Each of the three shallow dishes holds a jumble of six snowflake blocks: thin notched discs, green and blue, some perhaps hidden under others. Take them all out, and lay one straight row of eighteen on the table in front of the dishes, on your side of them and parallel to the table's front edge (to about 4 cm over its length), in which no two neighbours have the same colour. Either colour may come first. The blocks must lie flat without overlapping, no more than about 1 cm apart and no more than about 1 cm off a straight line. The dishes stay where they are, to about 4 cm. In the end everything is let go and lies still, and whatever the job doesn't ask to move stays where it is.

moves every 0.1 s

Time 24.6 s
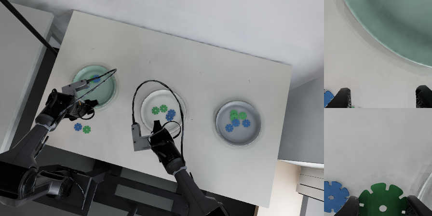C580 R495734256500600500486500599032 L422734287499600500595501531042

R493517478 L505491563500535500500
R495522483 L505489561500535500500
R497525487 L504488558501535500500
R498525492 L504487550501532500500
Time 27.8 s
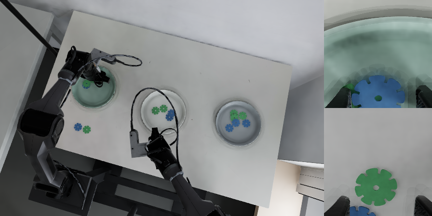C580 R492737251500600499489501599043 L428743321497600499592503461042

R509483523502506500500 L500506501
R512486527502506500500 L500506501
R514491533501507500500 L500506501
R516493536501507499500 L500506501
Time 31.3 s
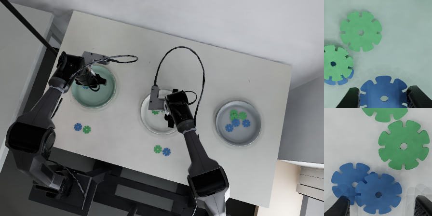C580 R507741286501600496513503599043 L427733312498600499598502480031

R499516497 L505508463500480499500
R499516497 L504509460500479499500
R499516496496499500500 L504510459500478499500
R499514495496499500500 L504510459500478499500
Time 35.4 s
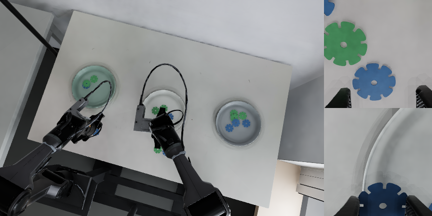C580 R495734268500600498513502599031 L430738269500600500571500570042

R473506464 L490480539500509501500
R477508470 L486486555499510501500
R480509474 L484490565499510500500
R484514481 L484491571499511500500
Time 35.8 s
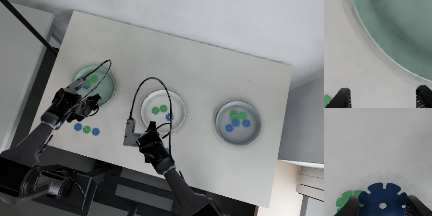C580 R486735255500600499512501599031 L425734289499600500579501561042

R488519485 L484490572500511499500
R492523492 L486489563500510499500
R495525496 L487488555500509499500
R498523499 L491487540500508499500
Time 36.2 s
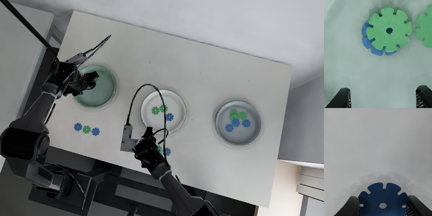C580 R483739252500600500513500599031 L421735311499600499585502552042

R500522500 L494486529501507499500
R500517501 L497486515502504498500
R500513501 L499486507502502498500
R501511501 L500485503
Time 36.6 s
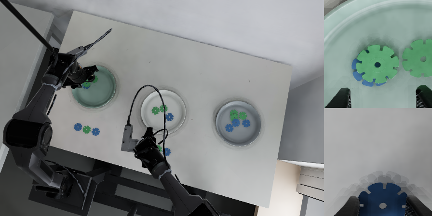C580 R483742252499600500513500599031 L420735315499600498588502548042

R501511501 L500484502
R501511501 L500484502502499498500
R501511501 L500484502503499498500
R501508500 L500486502503500499500
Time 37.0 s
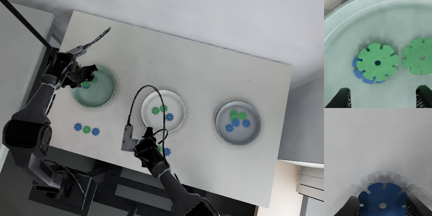C580 R484744252500600500513500599031 L420734316499600498588502548042

R501505500 L501489502
R500502500 L501494501
L500497501
hold
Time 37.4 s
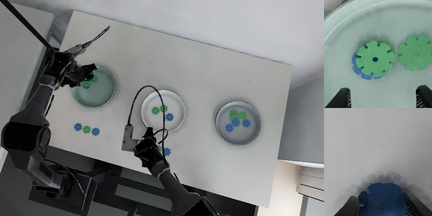C580 R484744252500600500513500599031 L420732316500600499588501548042

hold
hold
R500500500499500500514 L498509503
R500500500499500500512 L495517505
R500499500499500500507 L495526506
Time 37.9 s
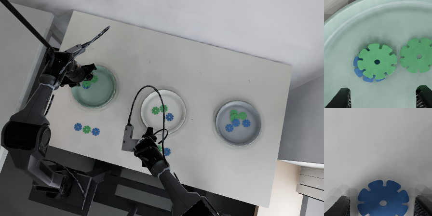C580 R484745252500600499513501599043 L419733316500600499588501548042

R499497500 L495533506
R499490500500501500500 L498530503
R499482501 L499523501
R504472502500506501500 L499518500
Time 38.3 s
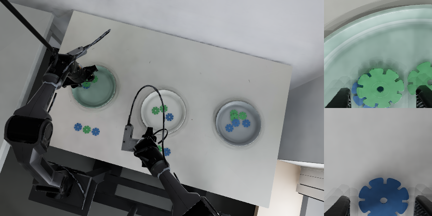C580 R484743251501600499514501599043 L418740317500600499588501548042

R509465504500510501500 L500516500
R522469508500515501500 L500515499499500500500
R534477511500518501500 L500514498498500500500
R550485515500521500500 L500511498
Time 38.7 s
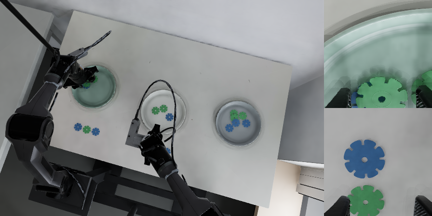C580 R490735254499600500528501596043 L418743317500600498588501548042

R562492516500522500500 L500509499
R570495517499524499500 L500507499
R573495518500525499500 L500507499
R573495518500526500500 L500507499
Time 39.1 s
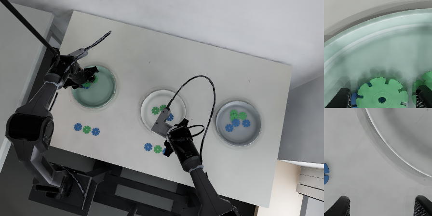C580 R512733260500600499553501585043 L418743317500600498588501548042

R573495518500527500500 L500507499
R573496518500527500500 L500507499499499500482
R572496517500527500500 L500506499499499500482
R572495518500526500500 L499505498499500500491
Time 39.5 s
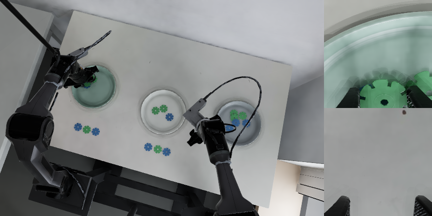C580 R536732267499600500576501565043 L418743318500600499588500548031

R572495519500525500500 L499503498499500500494
R571496518499524500500 L499501498500500500494
R569496517499523500500 L499500499500500500494
R560496514499521500500 L499491499500500500504
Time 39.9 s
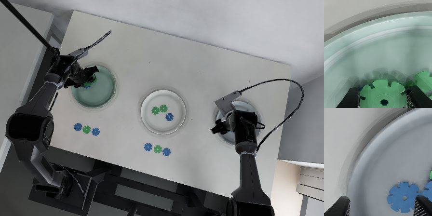C580 R559731274499600500591501542043 L418743318500600499588500548031

R552496512499520500500 L499481499
R539497508500517500500 L499472499
R529497506500514500500 L499463500
R517496503500509500500 L500466502
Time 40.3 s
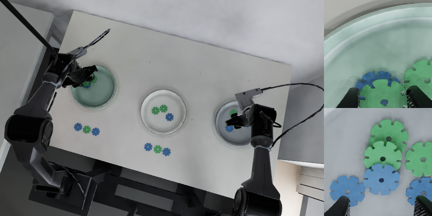C580 R571731277499600500597501526043 L418739317500600497588501548031

R509496501500505500500 L500475503
R505496500 L500483502
R504496500 L499486502
R504496500 L499486502
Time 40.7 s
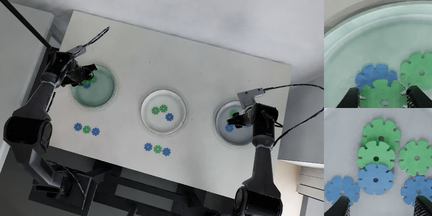C580 R571731277499600500597501524043 L418737317501600497588501548031

R504496500 L499486502
R503497500 L500488502
R502497500 L500493501
R501498500 L499497501
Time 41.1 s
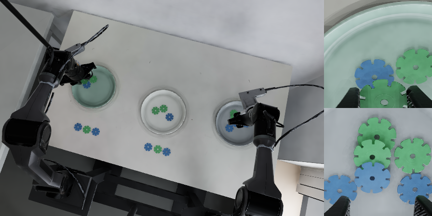C580 R572731277499600500597501522043 L418734318501600499588500548031

hold
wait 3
R499500500500507500500 L502501494500499500500
R499502499501514501500 L504501488500498500500
R498504499502524502500 L509503478500496500500
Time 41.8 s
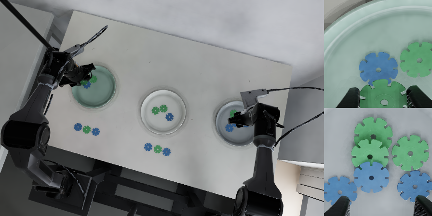C580 R572731277499600500599501513043 L418733315501600498587500549031

R497506499502530502500 L513505471500495500500
R496508498502536503500 L518506463501495500500
R495509499503539504500 L521507457501494500500
R494511499504539504500 L522508452501493500500
